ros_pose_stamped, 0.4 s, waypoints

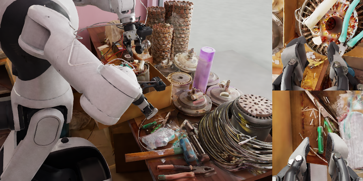R 352 -237 78, 57 4 -82, 2 -100 -4, 29. L 403 47 229, 7 -40 -91, -98 -18 0, 36. Camera -19 -911 720, 33 75 -57, 91 -41 -1
right_pose: {position: {x: 0.3515, y: -0.2368, z: 0.0782}, orientation: {x: -0.955, y: -0.002, z: -0.297, w: 0.021}}
right_gripper: {position: 0.0293}
left_pose: {position: {x: 0.4026, y: 0.0466, z: 0.2291}, orientation: {x: 0.752, y: -0.625, z: 0.159, w: 0.135}}
left_gripper: {position: 0.0359}

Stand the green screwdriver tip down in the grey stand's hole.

right_pose: {position: {x: 0.3489, y: -0.2394, z: 0.0681}, orientation: {x: -0.954, y: 0.008, z: -0.299, w: 0.021}}
right_gripper: {position: 0.0289}
left_pose: {position: {x: 0.4021, y: 0.0471, z: 0.2395}, orientation: {x: 0.752, y: -0.625, z: 0.159, w: 0.134}}
left_gripper: {position: 0.0367}
